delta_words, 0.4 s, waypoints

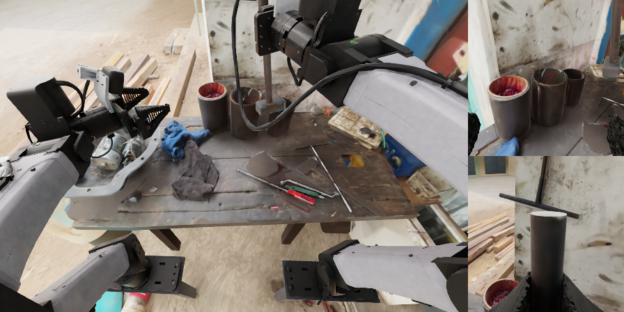R 59 140 468, -31 7 95, 94 -10 31, 20. L -191 274 382, 70 10 71, 72 -2 -70, 94. Camera 575, -1 78 62, 100 2 0

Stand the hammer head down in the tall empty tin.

R left 17 up 15 away 37 tipaway 5 tipleft 2 close 20 L right 0
